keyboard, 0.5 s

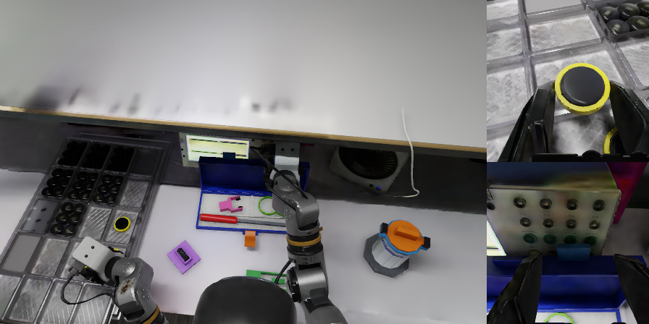R 99 662 473, 6 51 86, 100 0 -6, 55. L -350 770 264, -83 47 31, 36 2 93, 39. Camera 820, 1 82 58, 100 -1 0

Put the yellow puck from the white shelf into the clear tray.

L> a22 f10 w11 x39
